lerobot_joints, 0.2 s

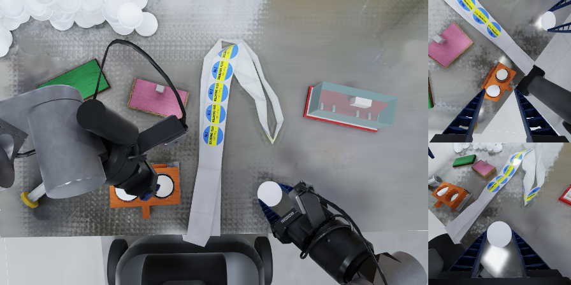R joints 28 -44 5 -132 126 -47 73, 243 -185 55, 46 49 -74, 55 -81 -19, 53. L joints -69 51 -62 -108 89 80 76, 299 74 142, -14 -22 -97, -79 -56 24, 63. Camera 315 -28 839, 6 -4 -100, -1 -100 4
{"right_j1.pos": 28.2, "right_j2.pos": -44.2, "right_j3.pos": 5.3, "right_j4.pos": -132.2, "right_j5.pos": 125.8, "right_j6.pos": -46.7, "right_j7.pos": 72.8, "right_grip.pos": 52, "left_j1.pos": -69.3, "left_j2.pos": 51.5, "left_j3.pos": -61.9, "left_j4.pos": -107.9, "left_j5.pos": 89.1, "left_j6.pos": 80.3, "left_j7.pos": 75.6, "left_grip.pos": 62}

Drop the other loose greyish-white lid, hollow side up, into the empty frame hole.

{"right_j1.pos": 23.0, "right_j2.pos": -46.5, "right_j3.pos": 2.4, "right_j4.pos": -124.4, "right_j5.pos": 99.7, "right_j6.pos": -45.8, "right_j7.pos": 72.9, "right_grip.pos": 13, "left_j1.pos": -68.2, "left_j2.pos": 51.8, "left_j3.pos": -52.9, "left_j4.pos": -98.7, "left_j5.pos": 101.4, "left_j6.pos": 76.7, "left_j7.pos": 82.6, "left_grip.pos": 68}
